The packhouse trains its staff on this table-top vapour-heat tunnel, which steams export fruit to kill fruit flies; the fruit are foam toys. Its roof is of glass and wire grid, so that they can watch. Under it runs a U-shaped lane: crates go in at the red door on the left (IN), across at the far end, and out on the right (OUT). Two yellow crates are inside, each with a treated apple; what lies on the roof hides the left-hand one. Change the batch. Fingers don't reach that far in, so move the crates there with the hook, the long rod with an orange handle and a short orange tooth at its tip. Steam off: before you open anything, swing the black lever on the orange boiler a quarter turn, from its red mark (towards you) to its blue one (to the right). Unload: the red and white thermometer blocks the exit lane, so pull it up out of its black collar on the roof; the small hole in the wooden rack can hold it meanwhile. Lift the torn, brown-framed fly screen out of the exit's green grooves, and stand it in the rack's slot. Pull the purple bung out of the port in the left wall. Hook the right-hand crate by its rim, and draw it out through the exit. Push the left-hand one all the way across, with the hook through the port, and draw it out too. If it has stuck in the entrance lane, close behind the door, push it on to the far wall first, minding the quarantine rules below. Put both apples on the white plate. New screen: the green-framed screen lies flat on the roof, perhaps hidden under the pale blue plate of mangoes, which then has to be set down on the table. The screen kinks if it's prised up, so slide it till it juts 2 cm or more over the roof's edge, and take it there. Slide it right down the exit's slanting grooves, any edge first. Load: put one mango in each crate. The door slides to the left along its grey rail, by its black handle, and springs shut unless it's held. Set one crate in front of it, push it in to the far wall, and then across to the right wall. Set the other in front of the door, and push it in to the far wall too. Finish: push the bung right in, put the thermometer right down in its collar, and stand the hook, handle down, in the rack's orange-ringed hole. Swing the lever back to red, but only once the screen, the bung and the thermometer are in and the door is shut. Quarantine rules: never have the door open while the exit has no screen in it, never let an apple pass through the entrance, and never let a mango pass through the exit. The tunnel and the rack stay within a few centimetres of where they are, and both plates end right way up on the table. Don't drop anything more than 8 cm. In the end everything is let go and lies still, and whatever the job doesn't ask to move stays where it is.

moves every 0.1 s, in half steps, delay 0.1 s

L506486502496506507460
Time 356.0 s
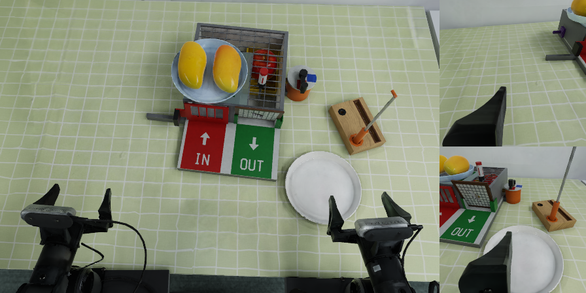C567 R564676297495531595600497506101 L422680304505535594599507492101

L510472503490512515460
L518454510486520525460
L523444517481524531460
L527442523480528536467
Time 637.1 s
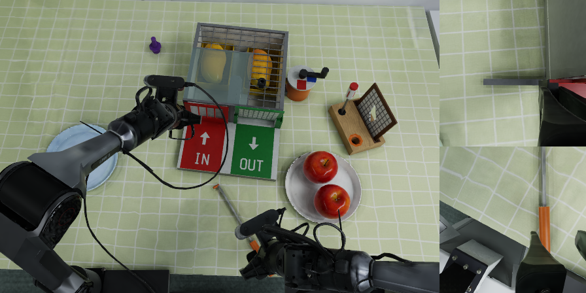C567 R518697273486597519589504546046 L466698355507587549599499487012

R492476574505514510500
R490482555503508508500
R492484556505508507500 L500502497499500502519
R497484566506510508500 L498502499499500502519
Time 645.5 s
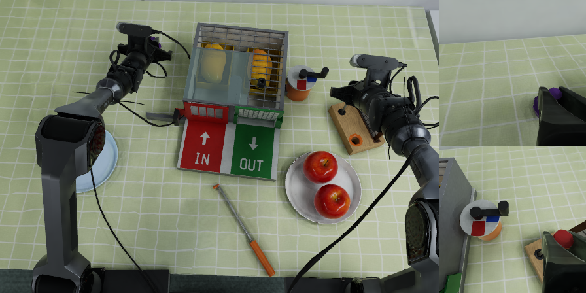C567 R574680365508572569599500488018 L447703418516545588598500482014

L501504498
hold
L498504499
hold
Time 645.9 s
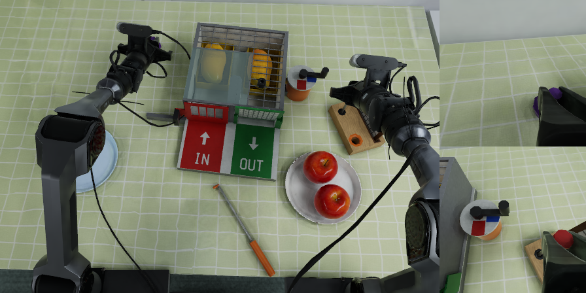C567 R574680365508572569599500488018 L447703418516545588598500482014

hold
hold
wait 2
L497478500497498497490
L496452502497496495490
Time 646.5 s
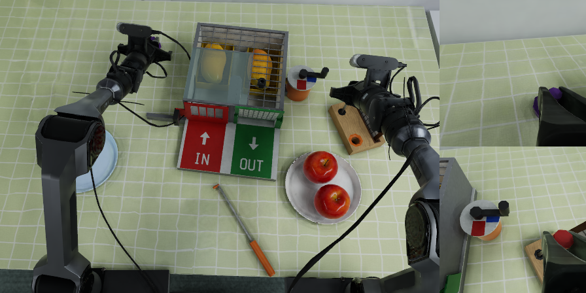C567 R574680365508572569599500488018 L447703418516545588598500482014

L490458502490488484490
L485464508487480473490
L482464511487476466490
L481464513487474463490
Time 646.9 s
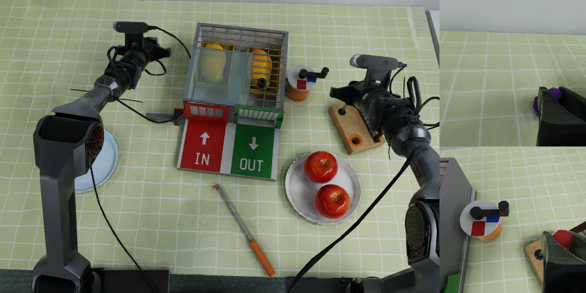C567 R574680365508572569599500488018 L446703418514552585599487492014

L485466511487476463490
L488466511487476463490
L491470511486478461490
L495472509484478460490
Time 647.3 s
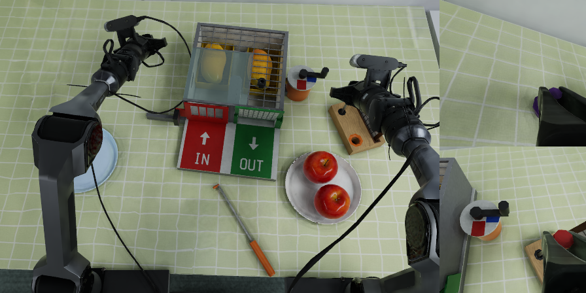C567 R574680365508572569599500488018 L443702418511557581594468509014

L498476506484478460490
L502480504483478462490
L504480501483478462490
L506482500481478460490
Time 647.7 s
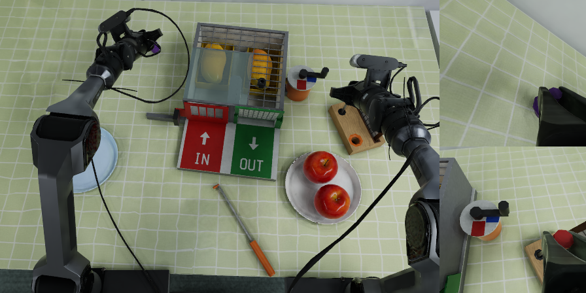C567 R574680365508572569599500488018 L443702418514564575584452525014

L508482497481478460490
L511482496481478460490
R500472500 L515482492480480462490
R502444501 L518482492479480461490
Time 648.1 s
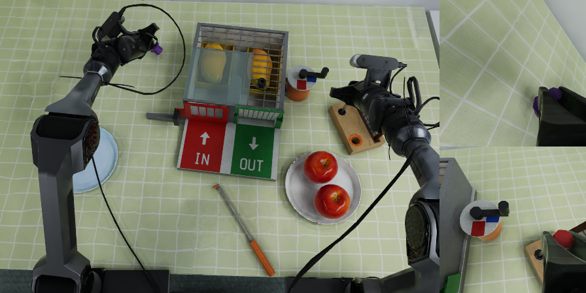C567 R574680365508572569599500488018 L444704416518570570571442540014

R502418501 L520484489477482462490
R499398504 L522484487479484463490
R498414506 L516482490485488474490
R474422515506494500490 L515480492487490475490
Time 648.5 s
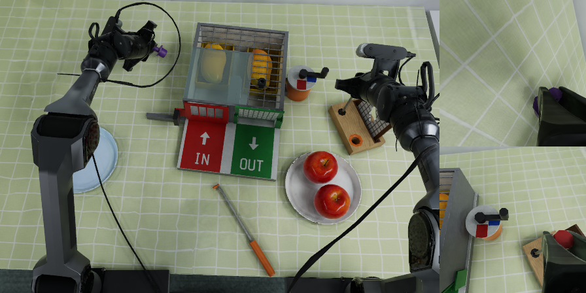C567 R574670365508574567599500488018 L448705413525575561553437557014

R454426523506488500490 L516478493485490477490
R440424527507484498490 L518478492484490476490
R424432527508480499490 L519480490484490476490
R417446526507478498490 L519480487485490477490
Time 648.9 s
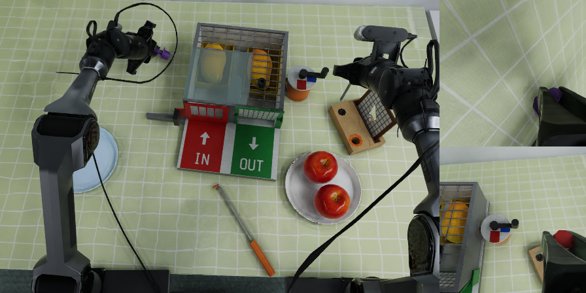C567 R567660368504573569600500494018 L450706410530578554542438566014

R411456527506478500490 L519480487485490477490
R429466521506482500490 L516478493490494481490
R429466518506482500490 L516478493487494481490
R423464516506482500490 L516480490486492480490
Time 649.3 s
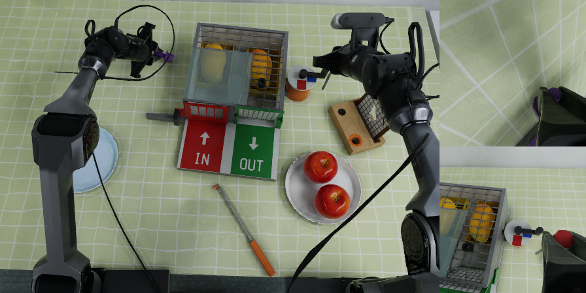C567 R555656371497572570600500504018 L452706408536580549533440573014

R412460517506478500490 L519480487484492479490
R427464514506482500490 L516480490489494482490
R427466508506482500490 L516480490487494484490
R421464506507482501490 L516480487486492483490
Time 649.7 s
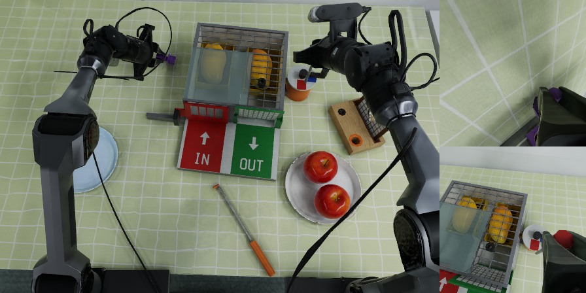C567 R544652372490571570599500514018 L454707405540581543525445580014

R410460504507480501490 L517480486483492480490
R425464504507484501490 L515478489486494483490
R432466502504484501490 L518478489487496484490
R439470500504486501490 L520476489490496487490
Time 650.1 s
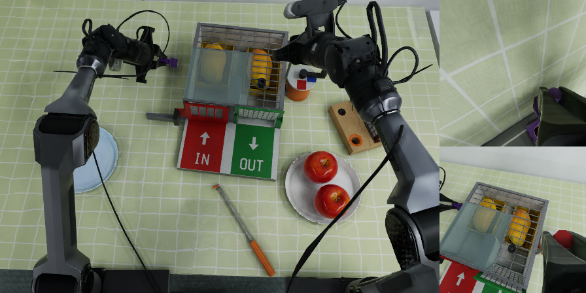C567 R531648372483570569597501524018 L456708403545581537517452586014

R440472499506486500490 L522476490492496488490
R444474497506488500490 L523476491493498489490
R452474498504490501490 L523476491492498491490
R466476500504492501490 L519476493495500493490
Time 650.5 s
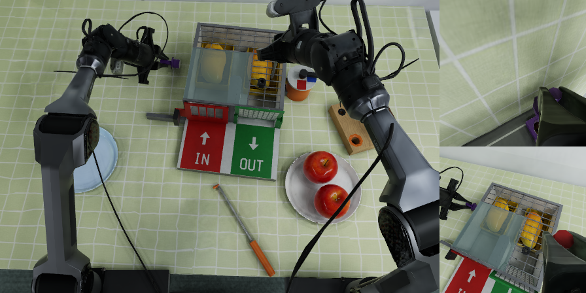C567 R523647371478570568595501530018 L457708401547581534512456589014

R477486502506494500490 L522476495498500493490
R480494502506496500490 L527474497
R482500503504496501490 L530472496
R480504504506496502490 L532472493
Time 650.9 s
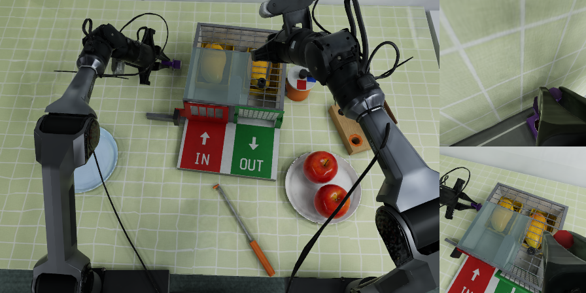C567 R521647371477570567595500532018 L459708400548581533511458590014

R482506506506496502490 L532472493
R482504506506496502490 L530468496
R483496504506496502490 L524464502507500498490
R486492504507498501490 L519462506508500497490
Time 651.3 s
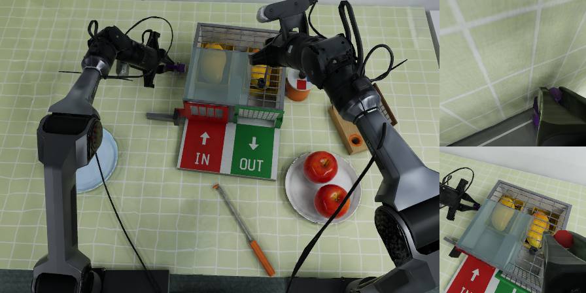C567 R521649371477570567595500532018 L461709399549582530511460591014

R486488504507498501490 L515462507508500497490
R486486504506498502490 L512462508507502498490
R489484504506498502490 L512462508507500498490
R490484505506498502490 L513462506507502498490
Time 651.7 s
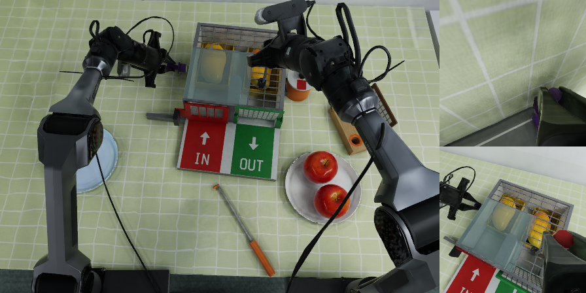C567 R520650371476570567594500533018 L462708399549582531511459591014

R492486503 L512468505507502498490
R495488503 L507476504
R496490502 L504486501
R499492502 L502496501
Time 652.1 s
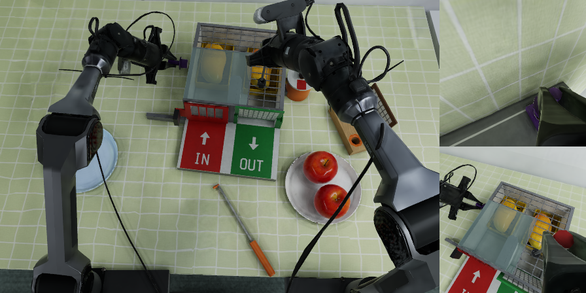C567 R519649371476569568594500533018 L463704400549580533511456589014

R499494502
R500496500
hold
hold
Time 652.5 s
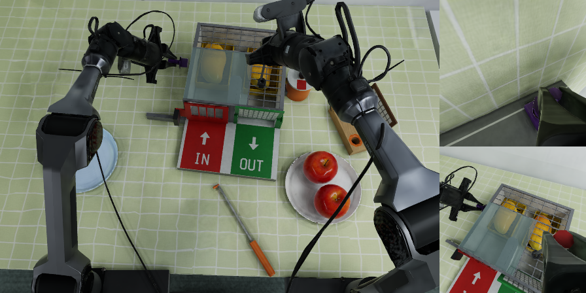C567 R519648371475568569594500533018 L463704400550580533511456589014

hold
L504504498
L510506498497502500490
L508506499
L504506498
R503508503498500499490 L511514493
R505518504497502497490 L518518492
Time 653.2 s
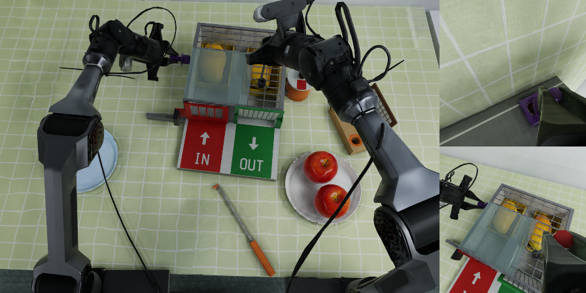C567 R519648371475568569594500533018 L465702401550579535511454588014

R505522504 L525520490
R505526504 L525520490
R503530503 L530520489
R503528503 L530520489
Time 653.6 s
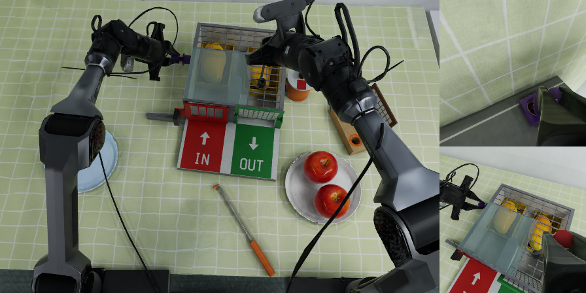C567 R519649371475568569594500533018 L465702401549580535511455589014

R503528503 L536520489
R503530503 L540520487
R503532503 L546520487
R503530503 L549520486
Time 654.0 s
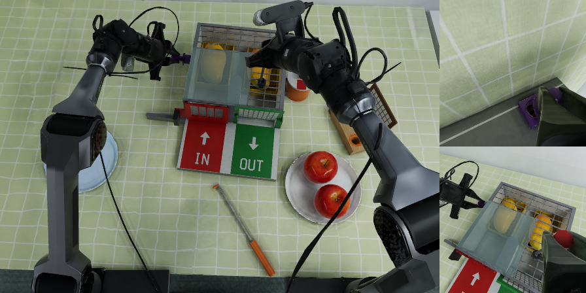C567 R519651372475568569594500533018 L465703402548580535510455589014

R503526503 L547518485496504499490
R502524501 L547518482495504496490
R503524500 L547518482495504496490
R503524500 L548516481495506496490
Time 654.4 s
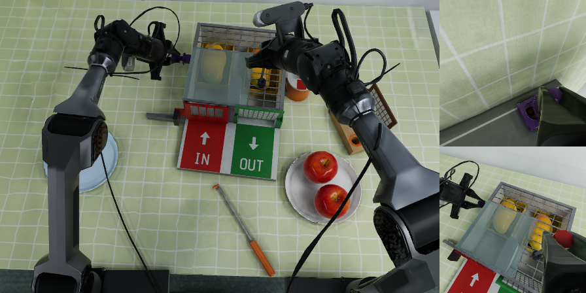C567 R519652372476568569594500533018 L465703402547580536510454588014

R503522500 L547514479493506496490
R500510500 L545512478493506496490
L545512478493506496490
L544512480495508496490
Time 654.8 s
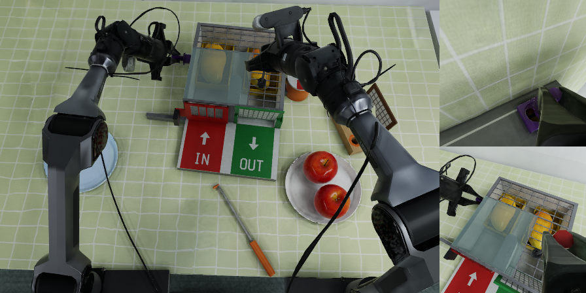C567 R519655372477569568595500533018 L465703402547580537509454589014

L545512478495508496490
L533512480494508498490
L520512483493508496490
R500516500500500500508 L510512482494508498490
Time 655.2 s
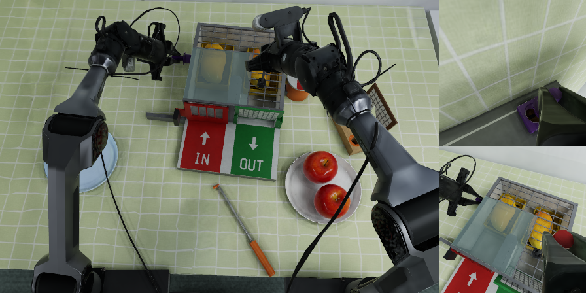C567 R519655372477569568594500533018 L465704402547580537509454589014

R500536500 L500512487494506498490
R499554502 L492512488494506498490
R499562502 L484512488494506498490
R497562503 L484512488494504498490
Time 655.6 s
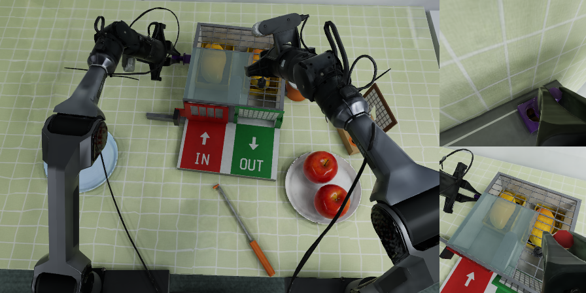C567 R519662371477570568594500533018 L465704402549580536510454588014

R497554503 L485512490494502500490
R499540504 L485514493
R499532504 L485512493
R499528504 L485512493
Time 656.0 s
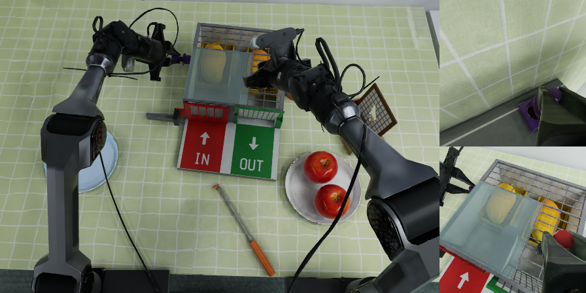C567 R519670371477570568594499533018 L465703402550579535510454588014

R499524504 L485512493
R500522503 L485512495
R500518503 L486510498
R500518503 L489508501
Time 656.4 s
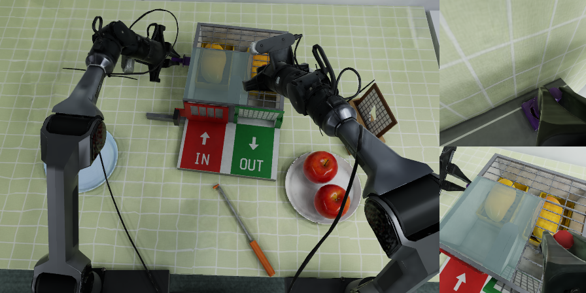C567 R519673371477570568595500533018 L465704401550580533511456589014

R500520503 L492506501
R500516503 L493504502
R500512503 L493502502
R500506503 L495502503
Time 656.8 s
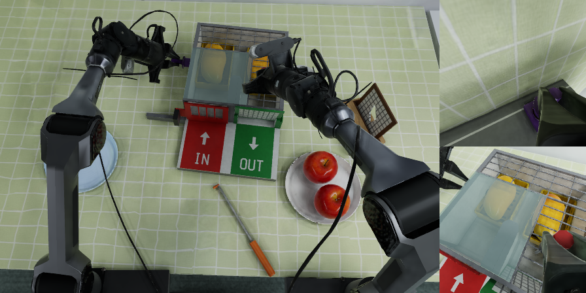C567 R519675371477570568595500533018 L465705400550580533511457589014

R500504503
R500504503
R500504503
R500504503
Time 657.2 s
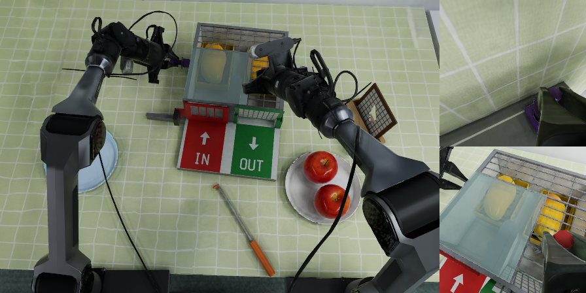C567 R519675371477569568595500533018 L464705400549581532511457590014

R500504503
hold
hold
hold
hold
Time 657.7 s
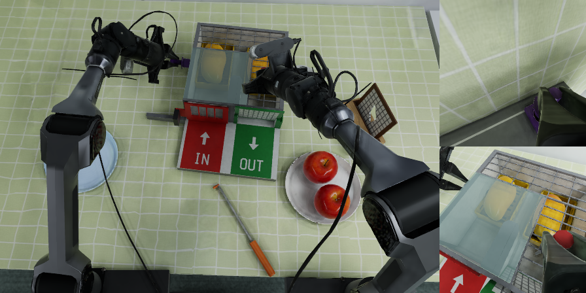C567 R519675372477569568595500533018 L464705400549581532511457590014

hold
hold
hold
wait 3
R501502498497500500523
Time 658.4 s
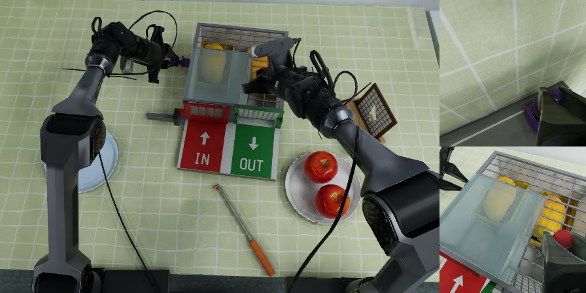C567 R519675372476569569594500533018 L464705400549581533511457589014

R501502498497500500523
R501498498499500502512
R501488498
R500488497
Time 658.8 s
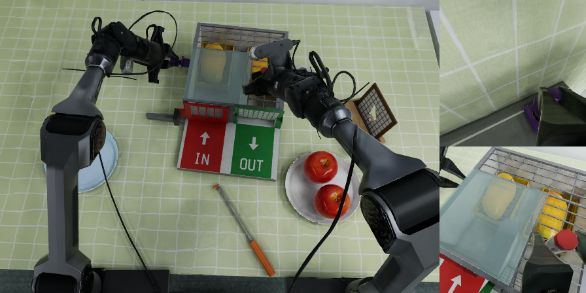C567 R519677372477570568595500533040 L464705400549581533511457589014

R500488497
R506470481
R513452464
R531440461503502500500
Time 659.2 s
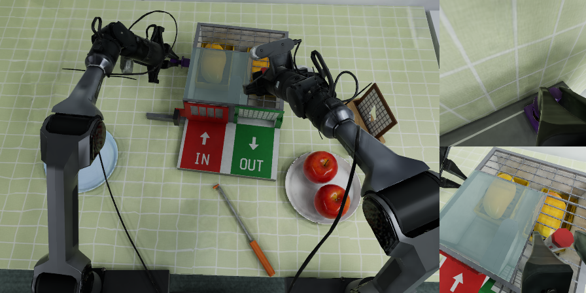C567 R520674370476570568595500533040 L464705400549581533511457589014

R546438465503506500500
R548450475503508500500
R558480497500512500500
R568506513496516499500
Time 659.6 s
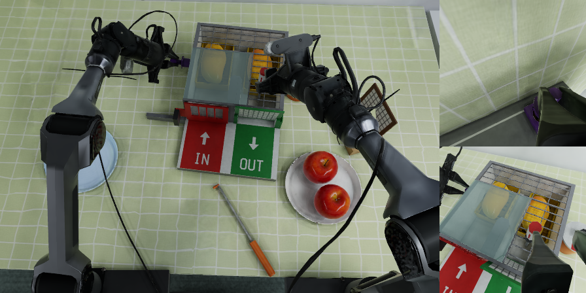C567 R527664366479568571596500529040 L464705400549581533511457589014

R579522525493518499500
R580534524491518498500 L508498499
R578544522490516497500 L514498499
R574548521490516497500 L518498500
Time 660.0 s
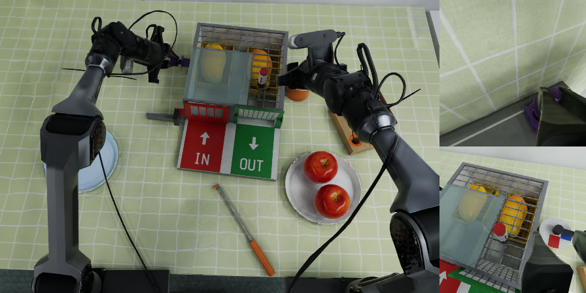C567 R541667370487570570598500518040 L464705401549581533511456589014

R551538515491512498500 L517500499
R546532511493510499500 L521500497
R545528509494510500500 L522502495
R545528509494510500500 L521502497
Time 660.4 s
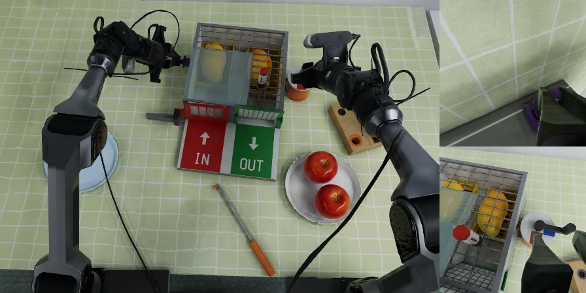C567 R550672372492573568599500511040 L466705400549581533512457589014

R540526508494510500500 L520502498
R533524507496508499500 L520500498
R520518504496504499500 L516500500
R517516504497504500500 L517500502
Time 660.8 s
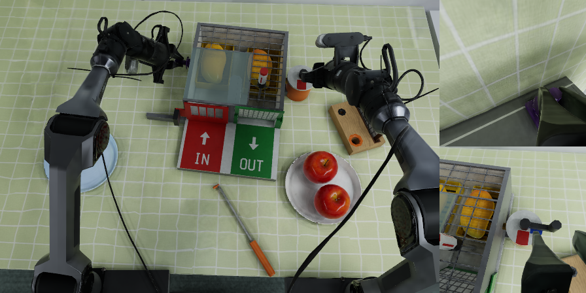C567 R556674373496574567600500507040 L468705400549581532512457590014

R515514505 L517500502
R517514504497504500500 L520500501
R517516504 L520500501
R517516504496504499500 L520500501
